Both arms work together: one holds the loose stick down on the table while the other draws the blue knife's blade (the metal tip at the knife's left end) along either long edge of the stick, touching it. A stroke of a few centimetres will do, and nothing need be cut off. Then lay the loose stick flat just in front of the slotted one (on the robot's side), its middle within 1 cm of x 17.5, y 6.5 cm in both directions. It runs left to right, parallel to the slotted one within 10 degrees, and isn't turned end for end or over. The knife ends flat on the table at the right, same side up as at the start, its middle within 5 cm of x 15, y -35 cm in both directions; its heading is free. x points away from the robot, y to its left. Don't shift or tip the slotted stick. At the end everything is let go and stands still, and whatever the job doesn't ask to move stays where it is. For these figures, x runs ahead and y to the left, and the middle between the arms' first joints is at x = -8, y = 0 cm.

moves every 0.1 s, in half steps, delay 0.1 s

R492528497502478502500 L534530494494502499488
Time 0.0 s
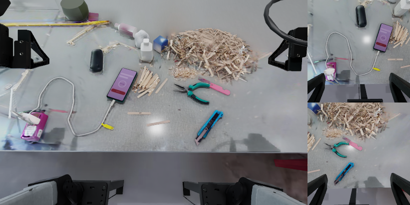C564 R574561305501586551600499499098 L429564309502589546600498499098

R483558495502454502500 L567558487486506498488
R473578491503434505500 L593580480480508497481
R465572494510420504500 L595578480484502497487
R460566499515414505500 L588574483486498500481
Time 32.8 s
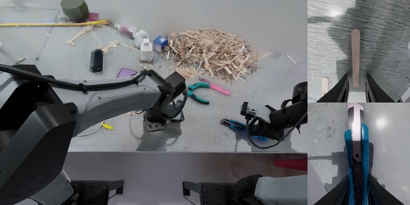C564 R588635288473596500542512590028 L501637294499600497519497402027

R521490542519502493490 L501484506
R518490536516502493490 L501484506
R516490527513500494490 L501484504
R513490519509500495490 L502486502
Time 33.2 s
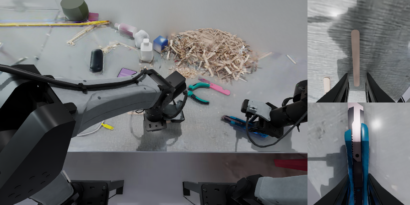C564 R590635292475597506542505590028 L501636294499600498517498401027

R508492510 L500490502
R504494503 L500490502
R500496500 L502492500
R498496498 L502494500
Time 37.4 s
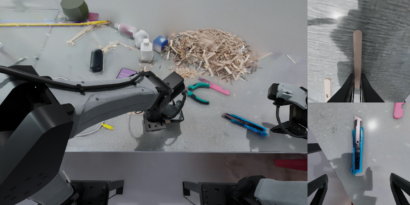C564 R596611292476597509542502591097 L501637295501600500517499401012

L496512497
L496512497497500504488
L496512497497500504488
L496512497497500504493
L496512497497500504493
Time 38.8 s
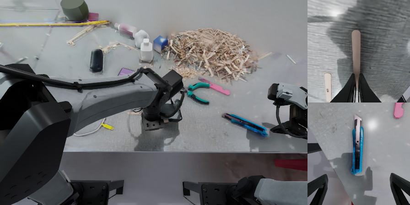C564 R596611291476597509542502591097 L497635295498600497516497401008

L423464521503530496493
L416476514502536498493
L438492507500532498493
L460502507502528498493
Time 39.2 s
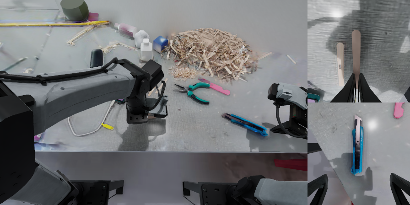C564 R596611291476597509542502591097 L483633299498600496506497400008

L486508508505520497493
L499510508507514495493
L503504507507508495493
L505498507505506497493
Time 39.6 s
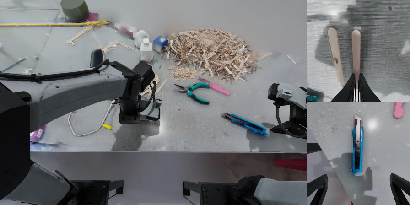C564 R596611291476597509542502591097 L481636299498600497498497400008

L505494505505504497493
L503492505
L504492503
L502492500
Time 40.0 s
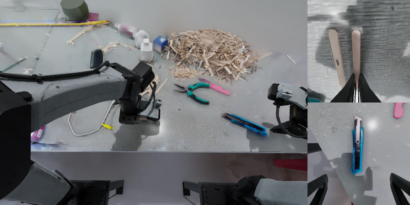C564 R596611291476597509542502591097 L481636300499600498497498400008

L502492500
L502492500
L502492500
L502492500
L502494500
L500496500
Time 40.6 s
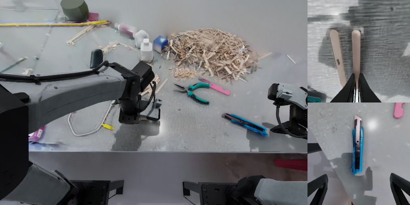C564 R596611291476597509542502591097 L481636300499600499497499400008

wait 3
L500504498
L500506498
L500510498
L502512498
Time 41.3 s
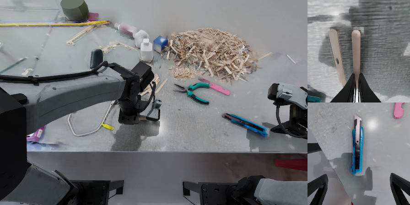C564 R596611291476597509542502591097 L481636299499600499497499400008

L502510500500500500514
L504506501500500500507
L504504503
L504504503
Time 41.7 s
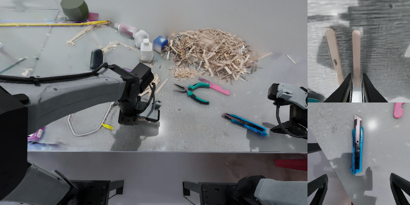C564 R596611291476597509542502591097 L481637299499600499496499400015

L504504503
L504504503
L502504502
L502504502
L502504502
L502496500
L500488500
L500468502498500500515
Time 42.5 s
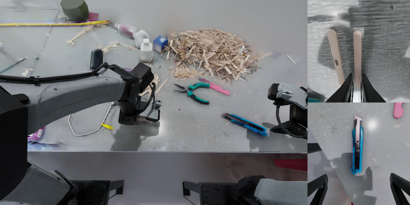C564 R596611291476597509542502591097 L481637299500600499496499400015

L500448500498500500515
L500422500498500500538
L499400494500500500530
L495396491498500500540
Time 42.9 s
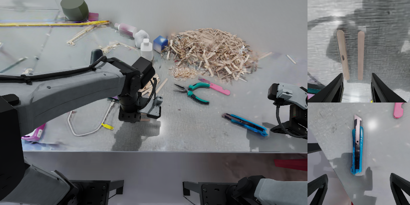C564 R596611291476597509542502591097 L482629301500600500496500400058

L493400484498500502540
L487428481493500503528
L488448478493500505508
L487468481493500503500
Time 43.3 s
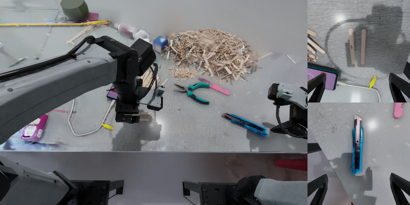C564 R596611291476597509542502591097 L483617302500600500496500400098

L491476484
L494480489
L497480493
L499480496
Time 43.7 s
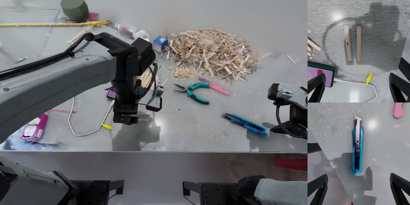C564 R596611291476597509542502591097 L482617300499600498497498400098

L499480496
L501484496
L501490496
L500496498
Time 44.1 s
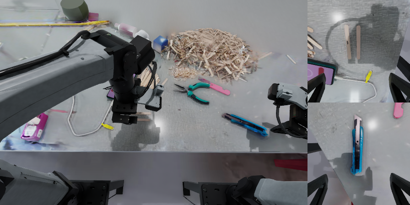C564 R596611291476597509542502591097 L481614300499600499496499400098

hold
hold
hold
hold
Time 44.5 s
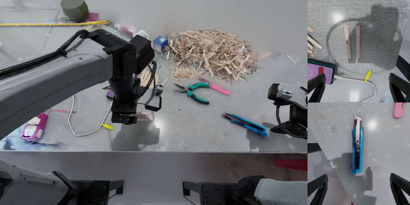C564 R596611291476597509542502591097 L481614300500600498496498400098

hold
hold
hold
hold
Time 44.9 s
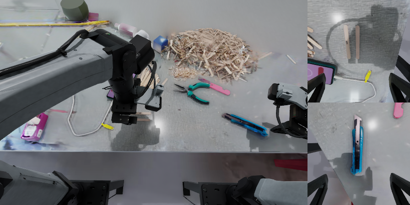C564 R596611291476597509542502591097 L482614300500600498496498400098

hold
hold
hold
hold
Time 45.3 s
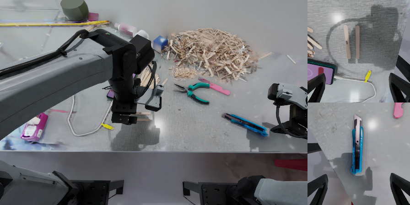C564 R596611291476597509542502591097 L482614300500600498496498400098

hold
hold
hold
hold
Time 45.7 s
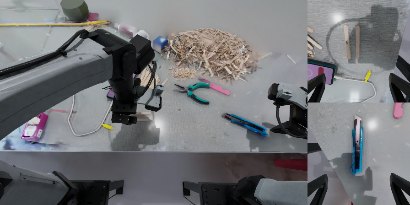C564 R596611291476597509542502591097 L482614300500600498496498400098

done
